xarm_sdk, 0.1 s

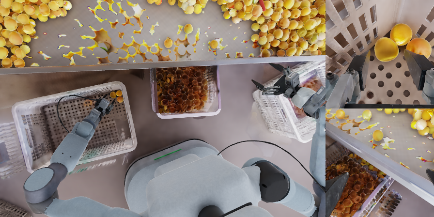R 304 -447 531, 75 30 -59, 39 -92 3, 101. L 441 189 56, 43 -55 -71, -79 -61 0, 45. Camera 348 91 1318, -6 -13 -99, -34 -93 15
right.set_servo_cartesian([304.3, -447.3, 530.8, 177.4, -54.0, 25.2])
right.set_gripper_position(850)
left.set_servo_cartesian([440.6, 188.6, 55.6, -179.6, -44.5, -52.6])
left.set_gripper_position(381)

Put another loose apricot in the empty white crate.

left.set_servo_cartesian([424.0, 197.8, 109.1, -180.0, -44.8, -52.2])
left.set_gripper_position(466)
